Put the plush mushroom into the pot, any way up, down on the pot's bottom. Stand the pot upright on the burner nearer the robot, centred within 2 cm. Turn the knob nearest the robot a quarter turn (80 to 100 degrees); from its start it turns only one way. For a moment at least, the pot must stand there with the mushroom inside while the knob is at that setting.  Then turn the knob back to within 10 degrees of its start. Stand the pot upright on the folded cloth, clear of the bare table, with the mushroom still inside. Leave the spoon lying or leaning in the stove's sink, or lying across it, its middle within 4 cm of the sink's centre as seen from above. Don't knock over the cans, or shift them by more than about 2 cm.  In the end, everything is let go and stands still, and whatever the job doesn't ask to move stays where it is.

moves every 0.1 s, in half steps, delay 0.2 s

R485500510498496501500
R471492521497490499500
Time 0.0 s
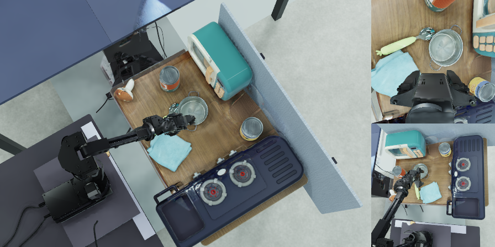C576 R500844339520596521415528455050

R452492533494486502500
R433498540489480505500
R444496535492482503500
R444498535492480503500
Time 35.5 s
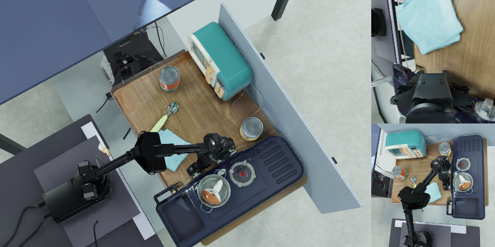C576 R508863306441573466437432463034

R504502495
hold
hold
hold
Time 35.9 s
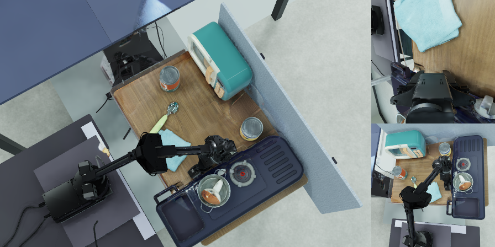C576 R509864305441573466437432463034

hold
R498500501500500500481
R500500500500500500481
R500498500500500500488
R500500500500500500488
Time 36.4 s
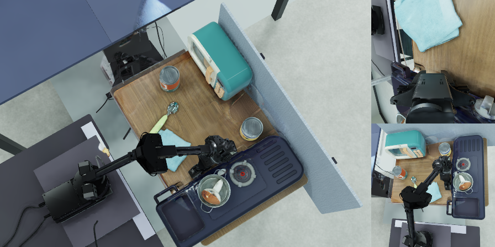C576 R509864305441573466437431463027

R500500500500500500488
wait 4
R499498498505498490490
R497494499509496477490
R498496501512496466490
R499496503512498464490
R498496501512498464490
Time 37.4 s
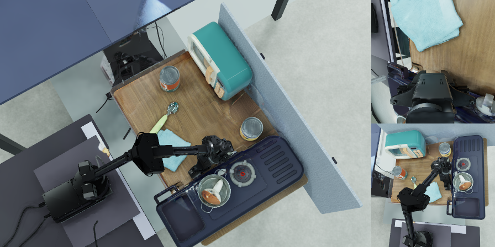C576 R509864305449580467432439460027

R498498501514498463490
R498498501513498461490
R500498500513500461490
R500498500511500462490
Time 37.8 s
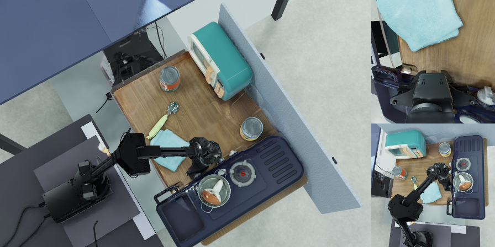C576 R509864305472592474421463452027

R500498500511500462490
R500496500511502462490
R500496500511502462490
R499498498511502462490
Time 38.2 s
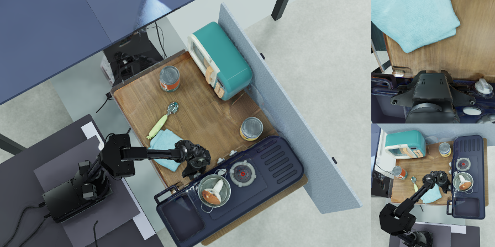C576 R509864305498598482415489449027

R499498498511504462490
R499498498511504462490
R497498499512504464490
R497498499516504466490
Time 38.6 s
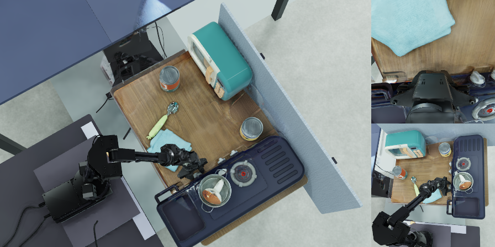C576 R510864305525596490415516449027

R497498499519502467490
R496502498518502469490
R495506496519504471490
R496506498522502472490
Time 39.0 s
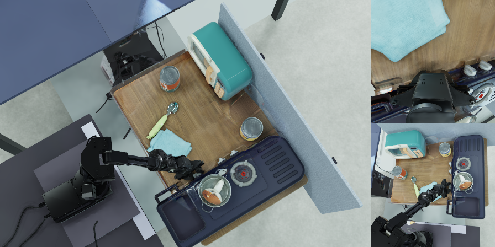C576 R510864305548588500423543453027

R495504496521502473490
R495502496517504475490
R495502496517504478490
R496504498510504489490
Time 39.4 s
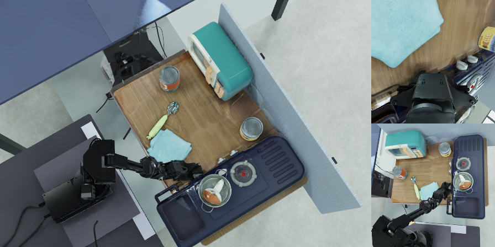C576 R511864305566574511435565460027

R498504497
R498502497
R498502497
R496502498
